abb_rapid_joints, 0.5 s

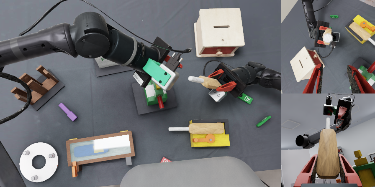R joints 5 137 -99 107 -85 72, 370 -175 232, -24 80 55, 85 45 -28, 38. L joints -53 155 -73 -31 48 70, 385 -36 349, -16 -71 -68, -63 61 -48, 31. Camera 211 64 921, 22 -3 -98, -12 -99 0
T_ROB_R: MoveAbsJ [4.5,137.2,-99.3,107.2,-84.9,71.8], vmax, fine, tool0;
T_ROB_R: g_MoveTo 37.7;
T_ROB_L: MoveAbsJ [-52.6,155.2,-72.5,-30.8,47.5,69.8], vmax, fine, tool0;
T_ROB_L: g_MoveTo 31.4;

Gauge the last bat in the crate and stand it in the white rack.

T_ROB_R: g_MoveTo 0.0;
T_ROB_L: MoveAbsJ [-56.7,158.0,-70.8,-30.0,46.4,71.6], vmax, fine, tool0;
T_ROB_L: g_MoveTo 31.9;
